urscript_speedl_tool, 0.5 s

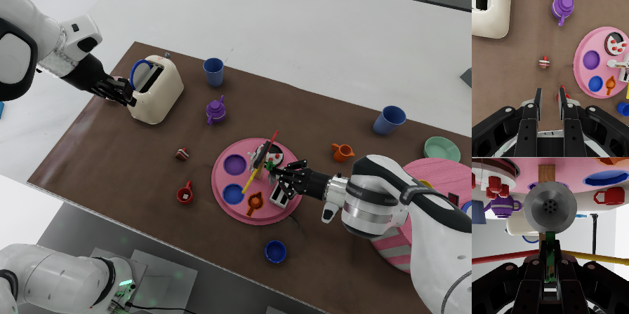R 114 726 300, -82 35 45, -48 0 -88, 10. L -275 513 405, 30 94 15, 93 -25 -28, 24. Camera 859, -1 90 43, 100 1 0

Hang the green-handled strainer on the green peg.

speedl(in_tool([-0.001, -0.002, -0.001, 0.00, 0.00, 0.00]), a=5) # right
rq_move(254) # right
speedl(in_tool([0.000, 0.000, 0.000, 0.00, 0.00, 0.00]), a=5) # left
rq_move(186) # left
